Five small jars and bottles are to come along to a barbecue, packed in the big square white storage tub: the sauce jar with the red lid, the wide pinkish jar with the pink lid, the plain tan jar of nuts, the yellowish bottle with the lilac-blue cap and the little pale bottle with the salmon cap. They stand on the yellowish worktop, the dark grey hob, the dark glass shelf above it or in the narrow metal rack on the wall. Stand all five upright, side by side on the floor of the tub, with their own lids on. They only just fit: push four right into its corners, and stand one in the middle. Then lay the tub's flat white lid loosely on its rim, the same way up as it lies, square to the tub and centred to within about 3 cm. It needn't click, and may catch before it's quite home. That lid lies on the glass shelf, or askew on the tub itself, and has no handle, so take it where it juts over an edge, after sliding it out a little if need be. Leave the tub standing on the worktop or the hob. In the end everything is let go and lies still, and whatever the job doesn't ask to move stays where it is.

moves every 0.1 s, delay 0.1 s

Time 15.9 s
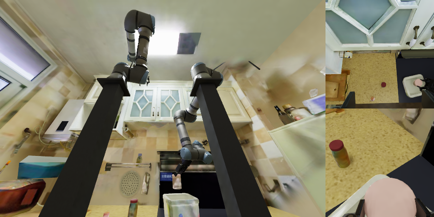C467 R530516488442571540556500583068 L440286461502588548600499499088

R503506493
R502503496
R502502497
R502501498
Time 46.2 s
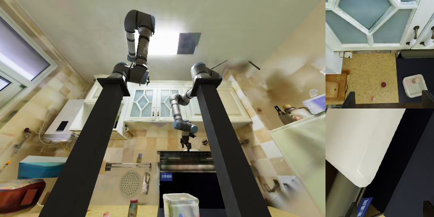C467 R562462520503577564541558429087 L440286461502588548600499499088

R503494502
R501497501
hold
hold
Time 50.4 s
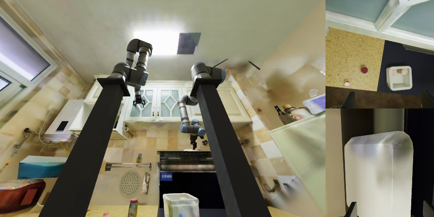C467 R585453532500565576500576435087 L432355490522594525594473519088

L509636475484488483500
L509608476487490486500
L515614464486489485500
L521613452485488483500
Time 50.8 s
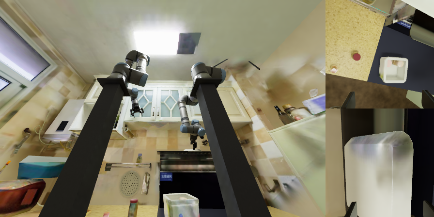C467 R585453532500565576500576435087 L433385487533593516588464531088

L528614441484486482500
L524588450487489485500
L529579445487489486500
L531568443488489486500
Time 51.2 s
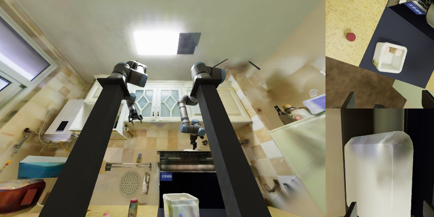C467 R585453532500565576500576435087 L439411475544589509579457544088

L534561441488489486500
L534552443488489487500
L530540451490491489500
L523528463492493492500
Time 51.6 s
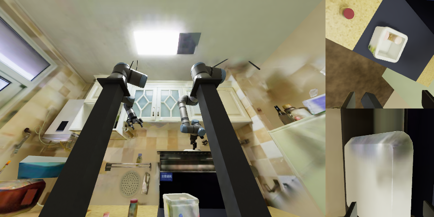C467 R585453532500565576500576435087 L446426462553585505569453555088

L515517476495495495500
L509509486497497497500
L505505493
L503502496
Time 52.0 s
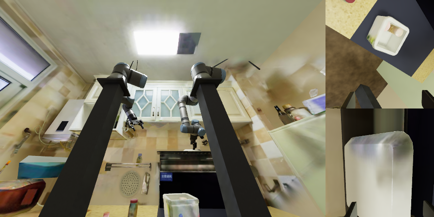C467 R585453532500565576500576435087 L450431455557582503564453561088

L501501498
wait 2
L497504504501501501500
L489512517503503505500
L477525537507506511500
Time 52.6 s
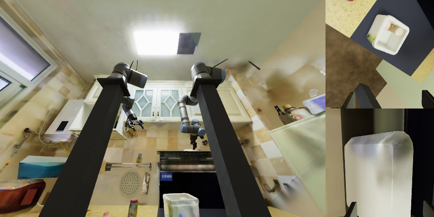C467 R585453532500565576500576435087 L451432454558582503564453561088

L464539563511510518500
L453551590516513525500
L447559617521515531500
L459547598518512526500
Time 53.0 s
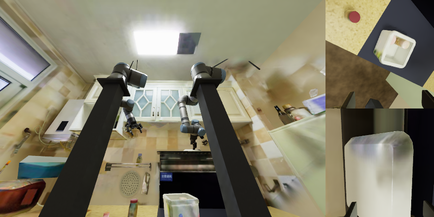C467 R585453532500565576500576435087 L443440468547588506574457552088

L461546615521512529500
L466542630525511531500
L475532606520508525500
L481529621525508527500
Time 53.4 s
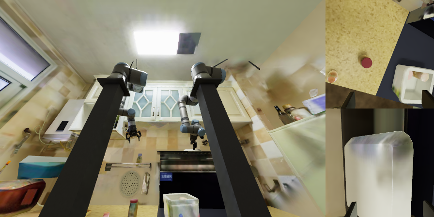C467 R585453532500565576500576435087 L432452495525595519588469537088

L490522629528507528500
L495516603523506522500
L503510610526505523500
L512503608528504522500
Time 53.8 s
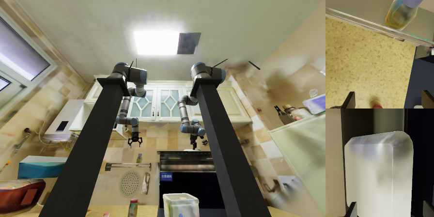C467 R585453532500565576500576435087 L428458524506593537595483526088

L520497607530503522500
L525493597530501520500
L527490580526500516500
L523491557520500511500
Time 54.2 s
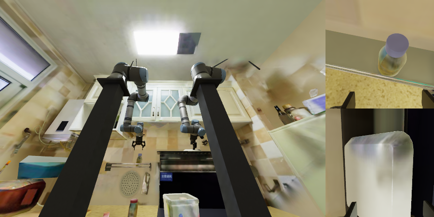C467 R585453532500565576500576435087 L432458549491581558598495521088

L516493535513500507500
L510496520508500504500
L506498510504500502500
L503499504
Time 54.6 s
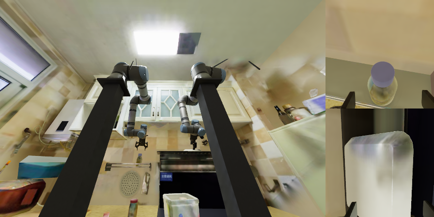C467 R585453532500565576500576435087 L436457560486572568598500521088

L502500502
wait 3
L498503503
L495505506
L492508508
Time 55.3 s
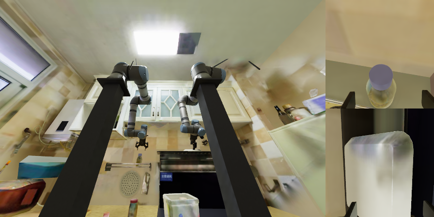C467 R585453532500565576500576435087 L436456561485571569598500521088

L490510510
L490512511
L492513512
L493514514
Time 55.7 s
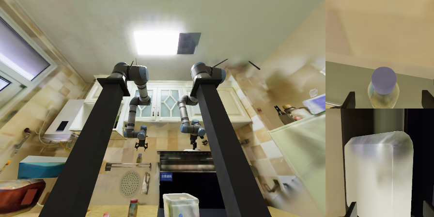C467 R585453532500565576500576435087 L434459563485571569598500521088

L494516515
L495517516
L496515514
L496515513500500500478
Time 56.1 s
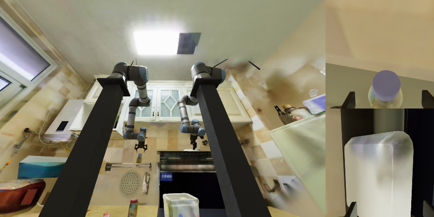C467 R585453532500565576500576435087 L433462567485571569598500521088

L497514513500500500478
L497515513500500500478
L497515513
L497512510500500500492
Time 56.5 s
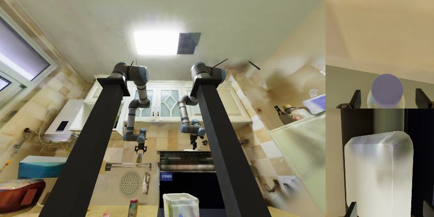C467 R585453532500565576500576435087 L432465570485571569598500521070

L498508507
L498505504500500500460
L499503502500500500460
L499502501500500500460
